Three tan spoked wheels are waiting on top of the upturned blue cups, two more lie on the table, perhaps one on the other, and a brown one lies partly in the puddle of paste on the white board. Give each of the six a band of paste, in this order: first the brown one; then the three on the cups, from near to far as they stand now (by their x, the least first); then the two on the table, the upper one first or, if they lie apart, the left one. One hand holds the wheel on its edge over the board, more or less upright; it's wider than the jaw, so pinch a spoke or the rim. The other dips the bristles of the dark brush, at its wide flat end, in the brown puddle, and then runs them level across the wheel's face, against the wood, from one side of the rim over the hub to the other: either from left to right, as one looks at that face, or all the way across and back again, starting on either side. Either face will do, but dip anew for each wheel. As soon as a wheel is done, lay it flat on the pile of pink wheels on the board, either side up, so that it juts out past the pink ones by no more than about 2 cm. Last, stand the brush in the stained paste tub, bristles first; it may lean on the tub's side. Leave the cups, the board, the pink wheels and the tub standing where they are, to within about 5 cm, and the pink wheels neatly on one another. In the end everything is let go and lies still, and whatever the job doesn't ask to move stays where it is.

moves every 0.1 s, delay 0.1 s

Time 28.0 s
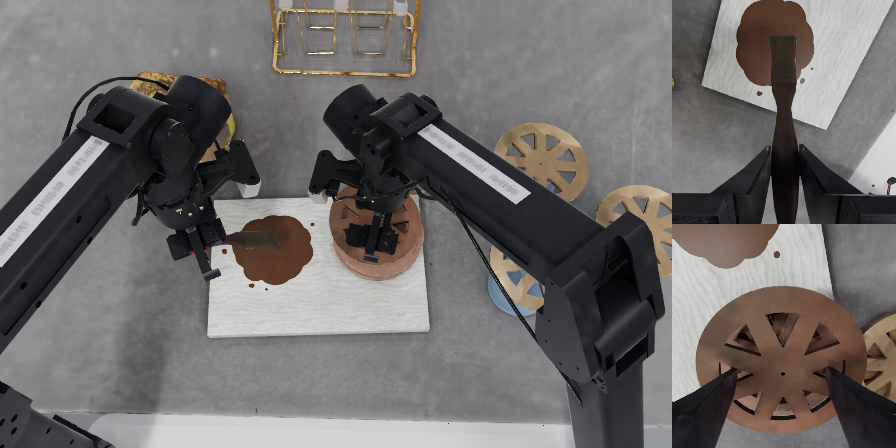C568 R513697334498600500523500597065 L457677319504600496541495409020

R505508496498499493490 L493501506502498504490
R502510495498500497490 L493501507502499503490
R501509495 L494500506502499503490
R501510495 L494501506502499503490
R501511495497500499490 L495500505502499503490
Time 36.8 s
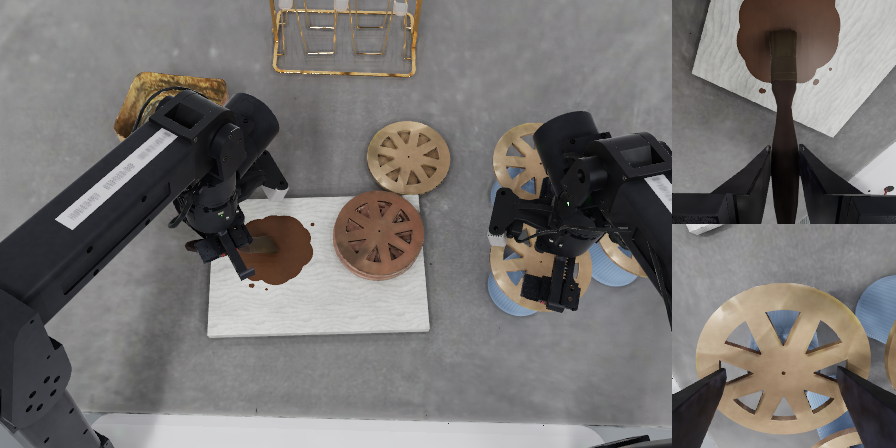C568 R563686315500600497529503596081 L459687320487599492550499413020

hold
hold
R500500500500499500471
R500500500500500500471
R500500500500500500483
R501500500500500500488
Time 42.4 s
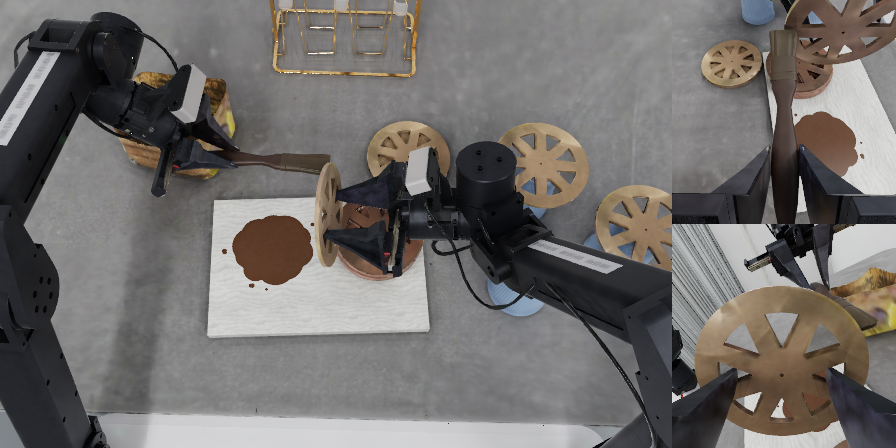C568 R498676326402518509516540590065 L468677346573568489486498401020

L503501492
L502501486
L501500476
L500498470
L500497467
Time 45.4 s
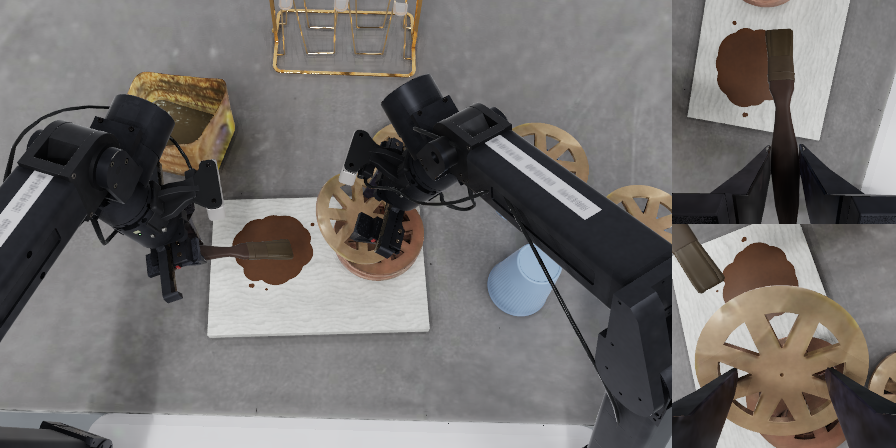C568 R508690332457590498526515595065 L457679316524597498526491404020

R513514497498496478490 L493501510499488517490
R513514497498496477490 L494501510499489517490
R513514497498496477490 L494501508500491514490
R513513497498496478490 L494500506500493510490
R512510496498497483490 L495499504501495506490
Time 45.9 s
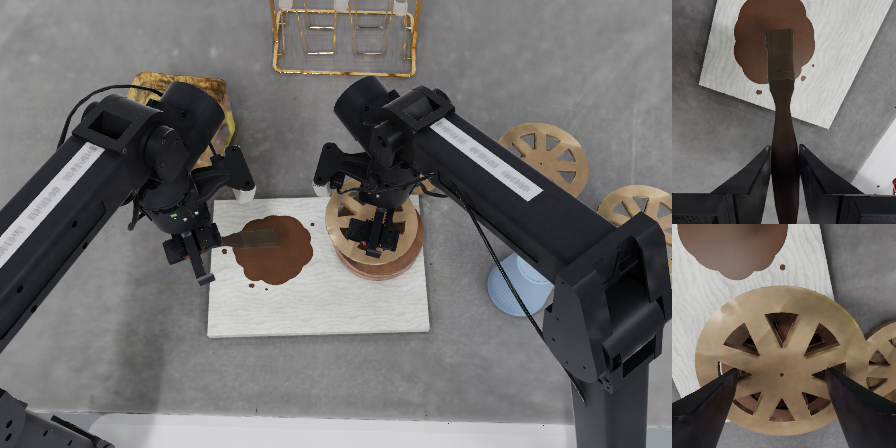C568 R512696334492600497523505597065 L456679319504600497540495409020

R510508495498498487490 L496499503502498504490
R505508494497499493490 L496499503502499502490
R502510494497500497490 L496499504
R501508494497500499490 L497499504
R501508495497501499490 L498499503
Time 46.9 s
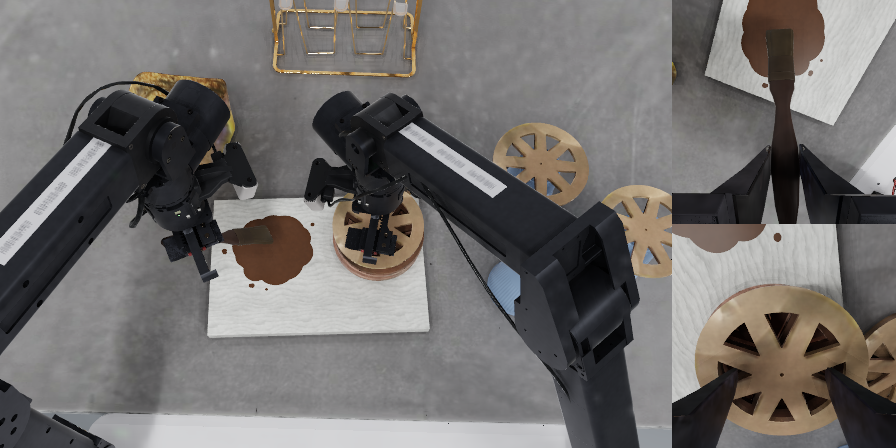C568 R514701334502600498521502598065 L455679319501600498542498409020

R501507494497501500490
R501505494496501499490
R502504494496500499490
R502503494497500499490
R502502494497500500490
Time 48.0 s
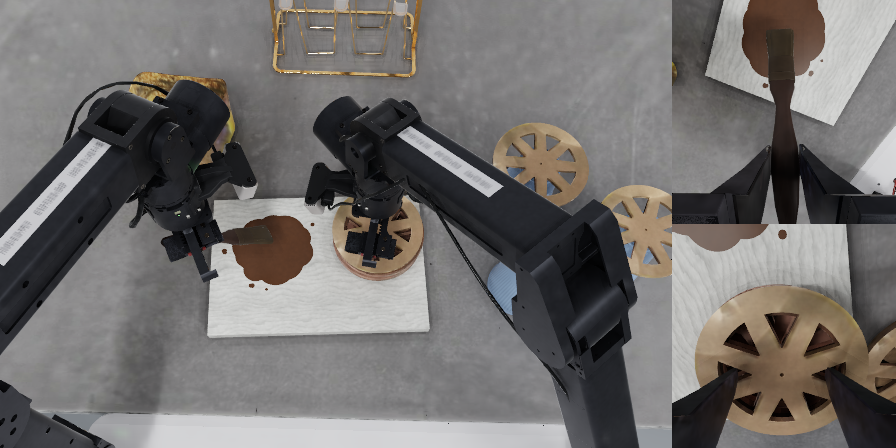C568 R514703333502600495521504598064 L455679319501600498542498409020

R501501498
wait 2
R501500499499500499518
R501500499500500499518
R500500501500500500513
R497500505
R497499504
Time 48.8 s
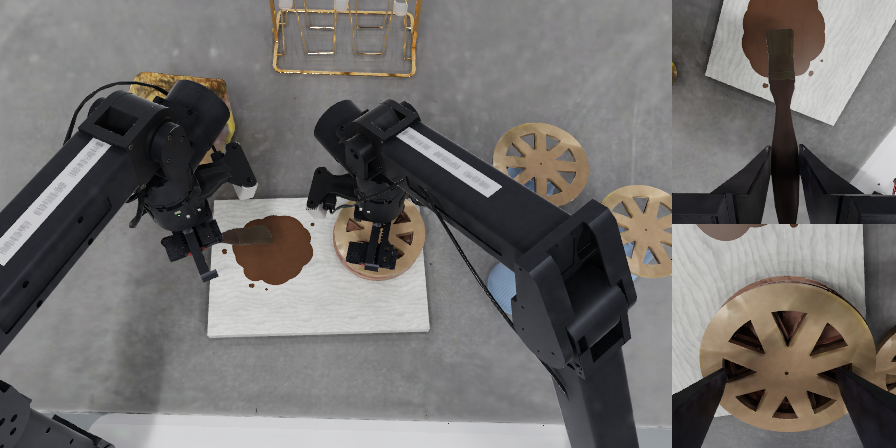C568 R515703331504600493521506598081 L455679319501600498542498409020

R497499504
R498499503
R499499502
hold
hold
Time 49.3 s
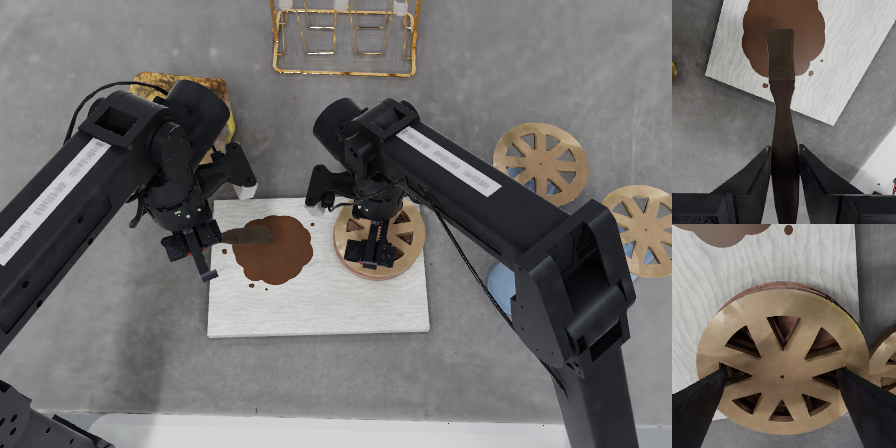C568 R514703332503600494521505598081 L455679319501600498542498409020

hold
R500490500
R500479500
R509478498500502500500
R517482496500504500500
R528482497500506500500
R533481497500508499500
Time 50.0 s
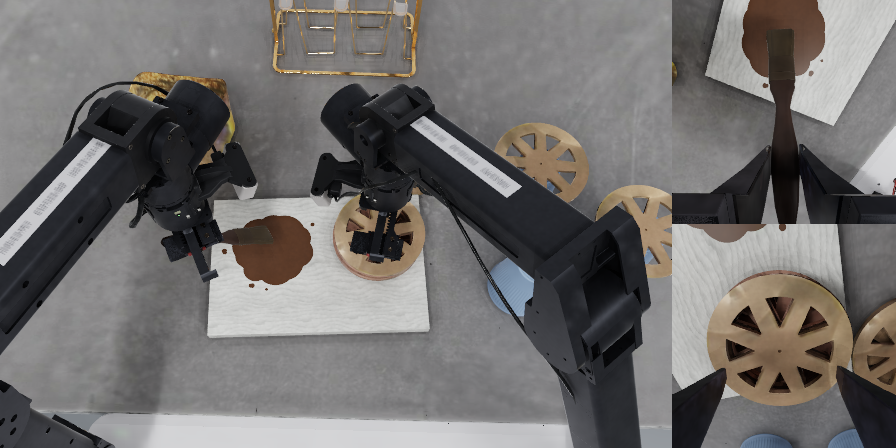C568 R519695332502600495524504597081 L455679319501600498542498409020

R535480497500508500500
R535481496500508500500
R535481496500508500500
R535481495500508500500
R524487495500505500500
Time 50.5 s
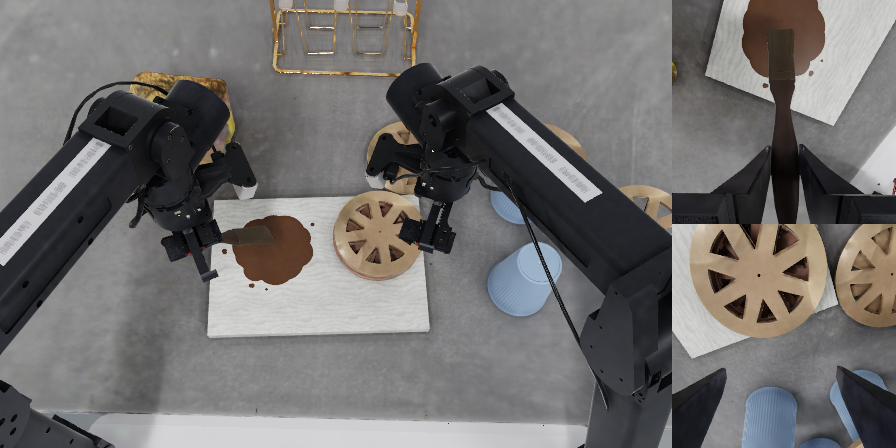C568 R535686331501600496538503593081 L455679319501600498542498409020

R524487495500505500500
R529485495499506500500
R536481496500508500500
R525487496500505500500
R524490495500505500500
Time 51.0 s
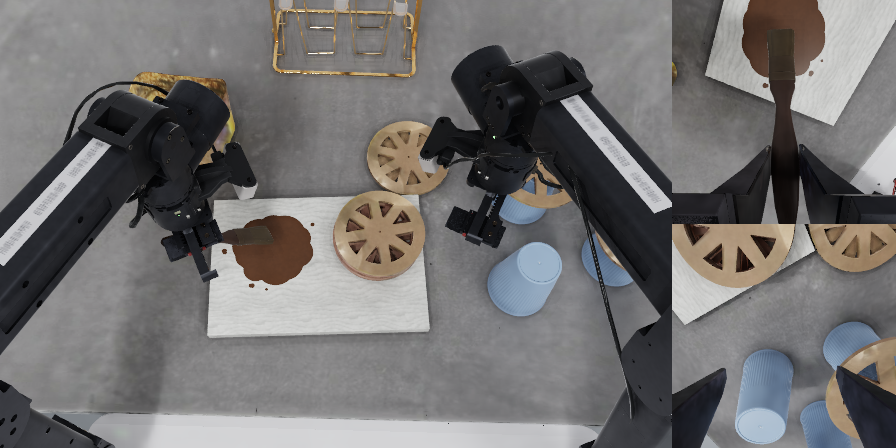C568 R548679330501600496547503588081 L455679319501600498542498409020

R530490494499506500500
R538487495500508500500
R525491495500505500500
R525496495500504500500 L502501499499499502490
R531498495500505500500 L503503499499498503490
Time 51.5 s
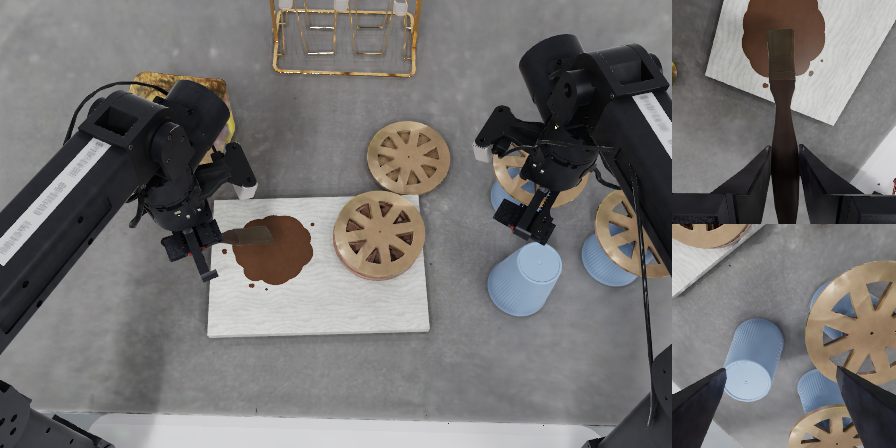C568 R561676328500600496555503584081 L455679319500600498543498410020

R539497496500508500500 L504504499498498504490
R525497496500505500500 L503503500498498503490
R525499496500504500500 L504505499498497504490
R531499495501505500500 L505508499497496505490
R539498495501508500500 L507510498496496506490
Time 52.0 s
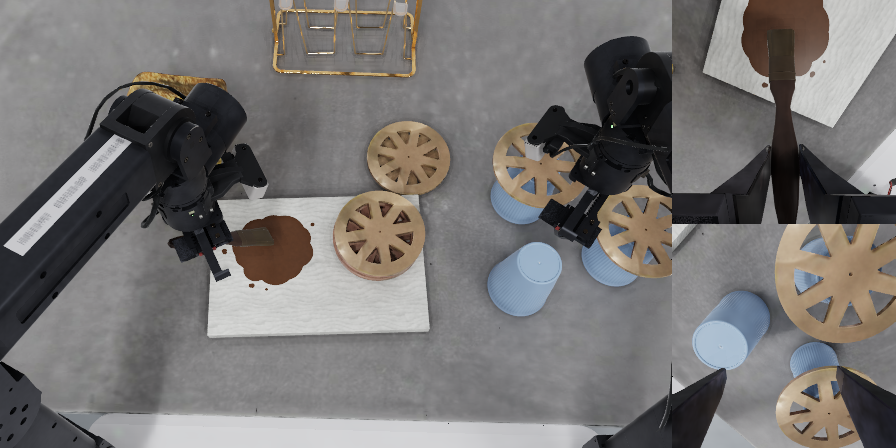C568 R577675327500600496564504577081 L457681319494600495546498411020

R526498497501505500500 L504507499497497505490
R522500497501503500500 L502506499498497503490
R521500497501503501500 L501506499499498502490
R522500497501504501500 L502507499
R517500497500503500500 L502507499499499502490
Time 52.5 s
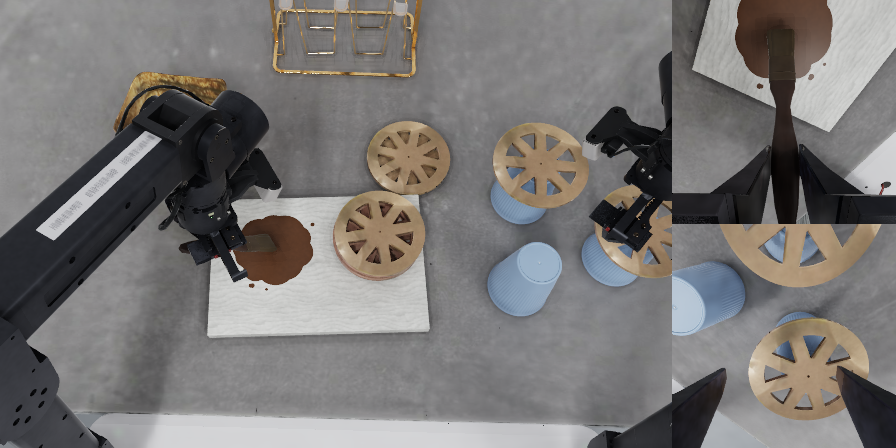C568 R590675325499600497570503571081 L458684318490599492550498413020

R513500497500503500500 L501506500
R511500498 L501505500
R509501498 L501504500
R508502499500501500500 L500504499
R507502499500502500500 L500504499
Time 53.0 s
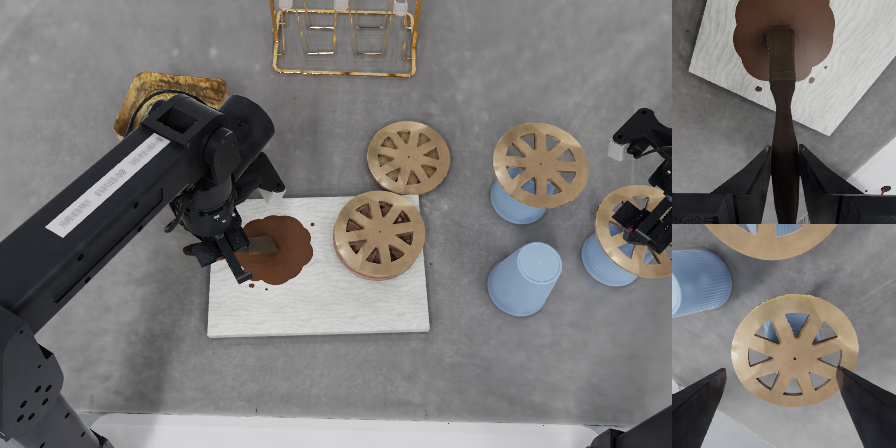C568 R595676325499600497572503569081 L459686319489599492550499414020

R507503498 L500504500
R507503498500502501500 L500504500
R505502498 L500503500
R502501499 L500502500
L500502500
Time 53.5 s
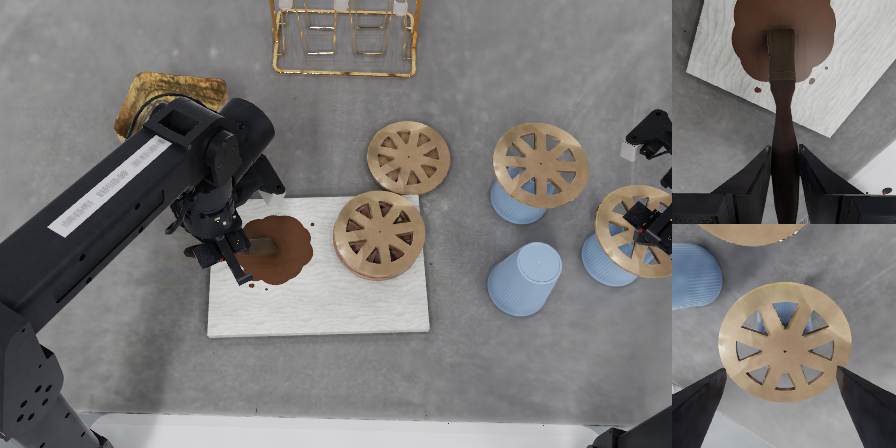C568 R598677325499600497574503567081 L459687319489599492550499414020

hold
hold
hold
hold
hold
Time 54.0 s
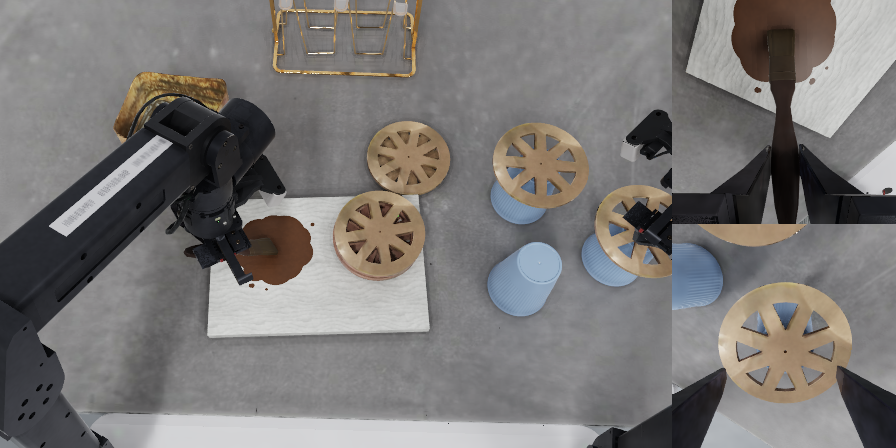C568 R597677325498600497574503567081 L459687319489599492550499414020

R501502500 L500495499
R503505502 L500489499
R503511502 L500486499
R501514502 L499488499
R500514501 L499490499
R500511502 L499492499
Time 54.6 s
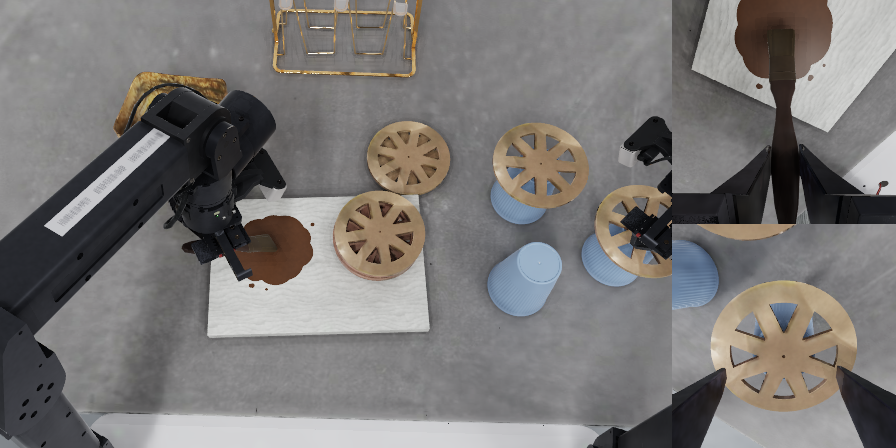C568 R598681324498600497574504567081 L459683319488599492550499414020

R500508502 L500494499
R500507502 L500496499
R500508501 L500497500
R500506501 L500498500
R499506501 L500498499
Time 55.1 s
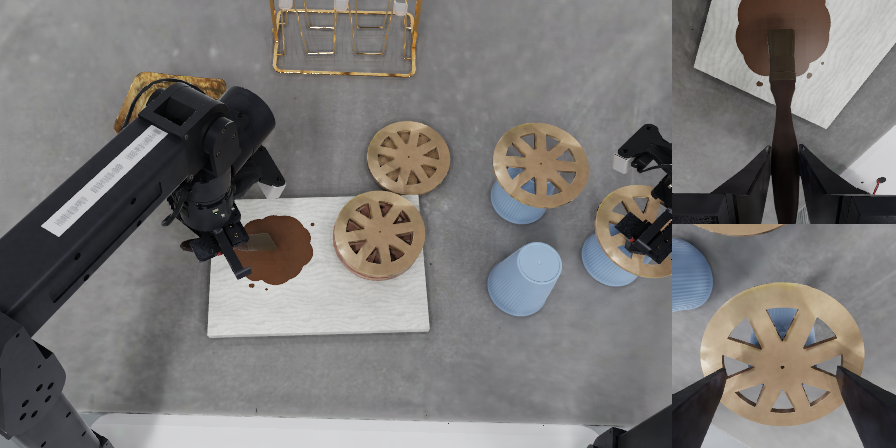C568 R598685325498600497574503567081 L459682319488599492550499414020

R499507500 L500498499
R500505500
R500502501
hold
hold
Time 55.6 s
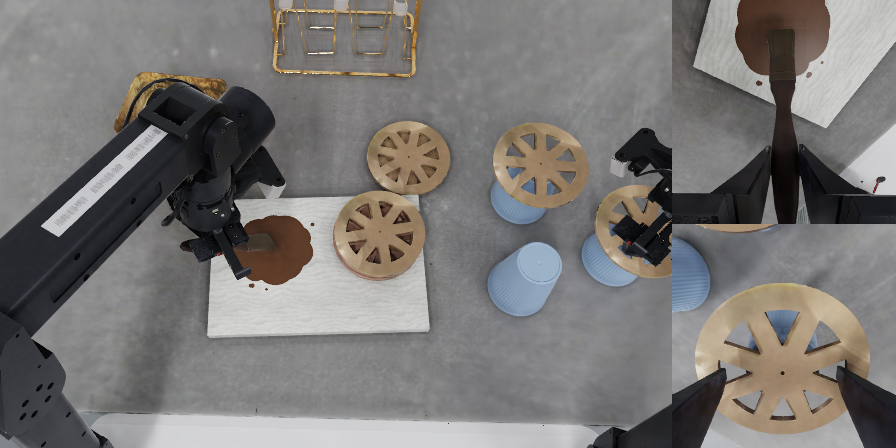C568 R598686325498600497574503567081 L459682319488599492550499414020

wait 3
R499500500500500500471
R499500500500500500471
R500500500500500500483
R500500500500500499488
R500500500500500499488
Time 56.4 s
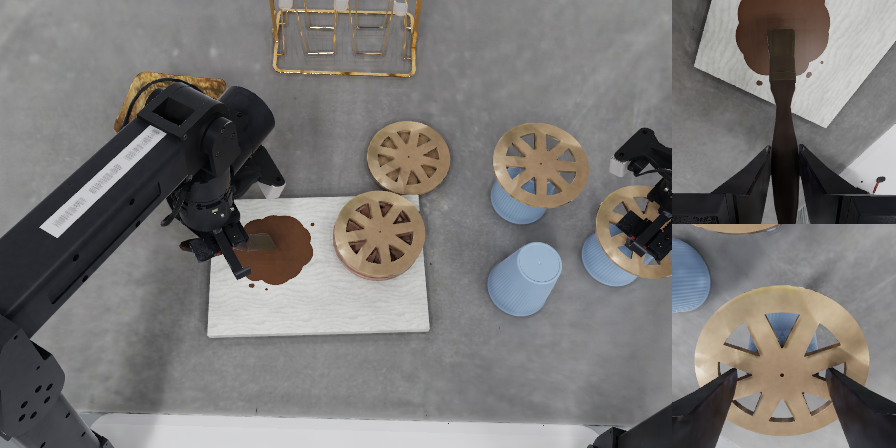C568 R598686325498600497574503567065 L459682319489599492550498414020

R500500500500500499488
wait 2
R501489500
R501478500
R495478499501500502490
R489484498501499504490
R476486498502498510490
R465485500503498514490
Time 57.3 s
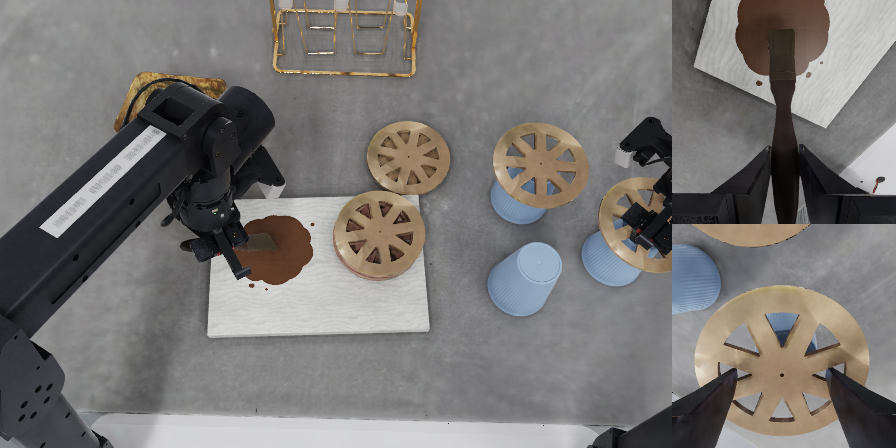C568 R595680325494600498573505568065 L459682319489599492550498414020

R471488500503498512490
R470490500503498512490 L500500503500501498490
R466490500504498514490 L500500505501503496490
R465491499503498514490 L500500505501503496490
R465491499503498515490 L500499508502505493490
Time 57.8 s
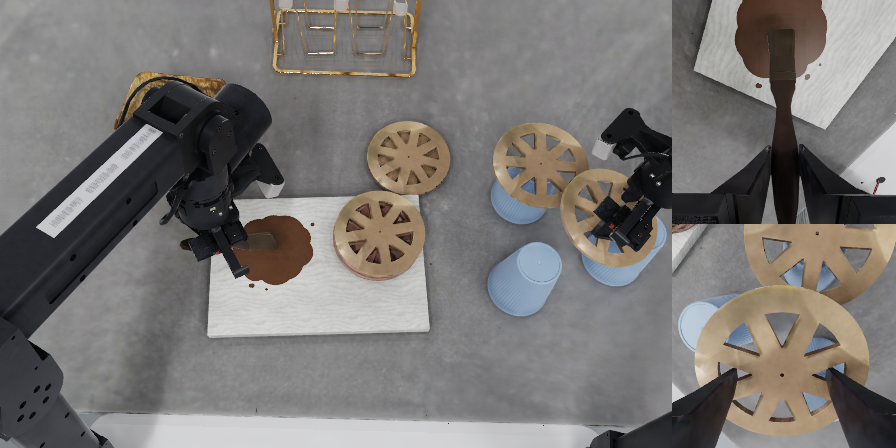C568 R580676325474597503568516572065 L459681319492599492549497413020

R463491499504498515490 L500500511502507489490
R466491500504498514490 L500500511503508489490
R465492501504498514490 L501500512503509488490
R462493501504497516490 L502500513503509487490
R466492501504498514490 L502500512503508488490
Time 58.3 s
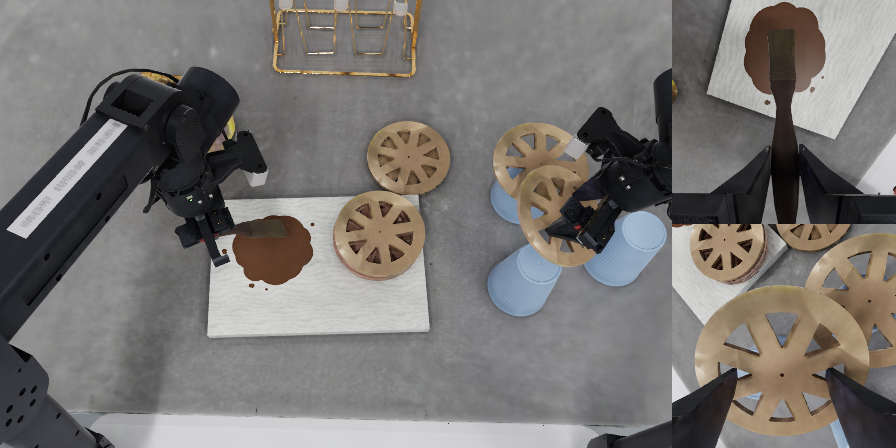C568 R564674325454589506561526575065 L459681324509599495539492408020

R465493501505498515490 L501500512503509488490
R462494501505498516490 L502499513503510487490
R466495502504498514490 L502500511503508488490
R466494502505498514490 L502500512503508487490
R463494501505497516490 L502500513503509486490
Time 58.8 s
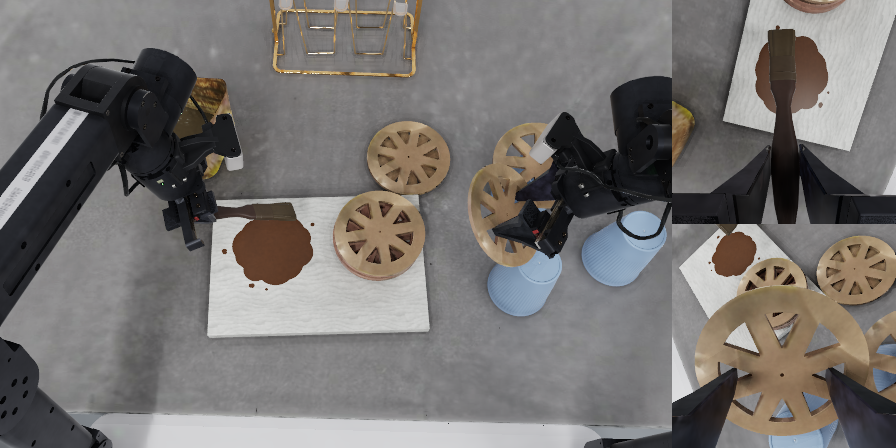C568 R548674325437577509552533578065 L459680330527596497527490404020

R465493502505497515490 L503500511503509488490
R465493503505498515490 L503500512503509488490
R463494502505498516490 L503499513503510486490
R466493502505498515490 L503499512503508487490
R466493503505498515490 L503499512503508487490
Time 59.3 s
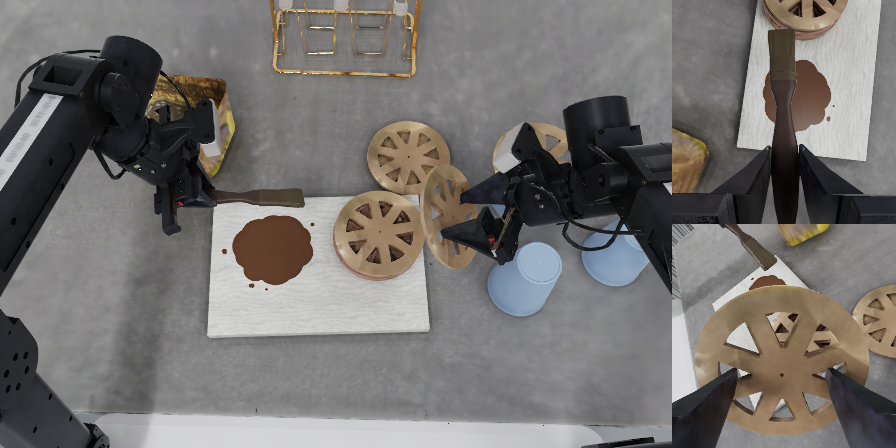C568 R531674325421561510541539582065 L459680335545589496514489402020

R463494503505497516490 L503499513504509485490
R467494503505497515490 L502499511503509487490
R467495503505497515490 L502498511503509487490
R464497503505498516490 L503498511503509486490
R467496502505498514490 L503499508502508487490
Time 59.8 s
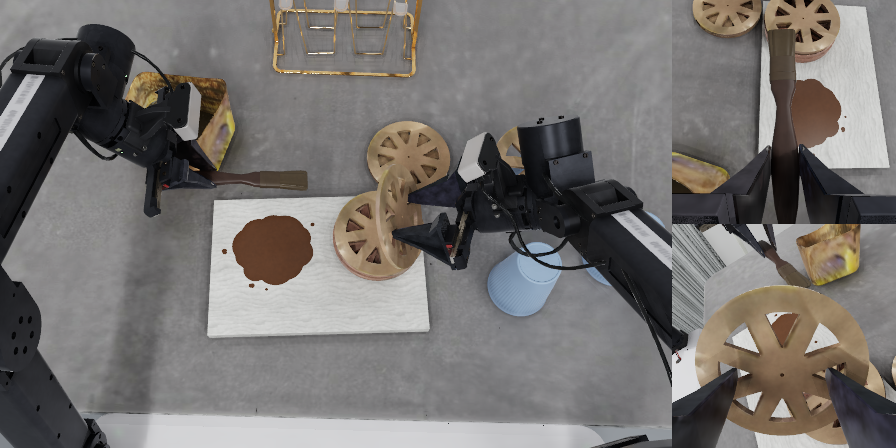C568 R515676325410542510529542586065 L460679341561579494500493400020

R471494504505498513490 L503499507502507489490
R475494504505498512490 L504498506501506490490
R478495502504498510490 L505499505501505491490
R482494502504498509490 L504499503501504493490
R486495502503499507490 L503499503500503494490
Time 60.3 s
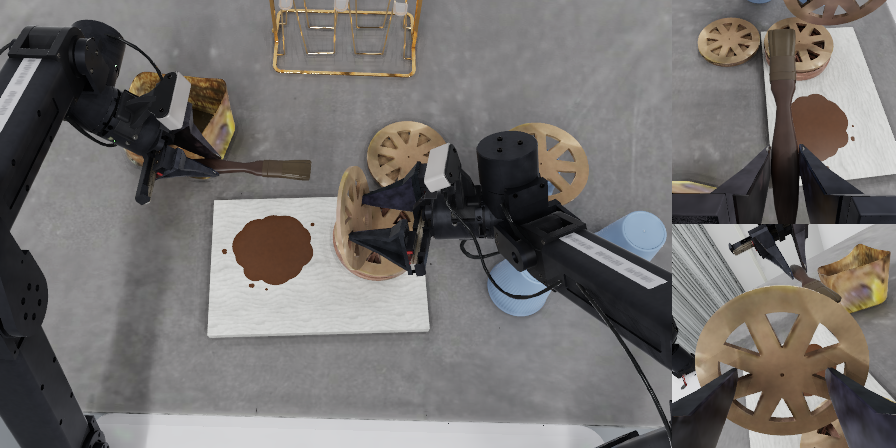C568 R504676326404527509520542589065 L461678344570571491491496401020

R491496502503499505490 L502500501500502495490
R493496502503500504490 L503501500499501496490
R492497501502499504490 L505500500499501497490
R491497502502499504490 L506500501499501497490
R492497502503499504490 L505500501499501497490
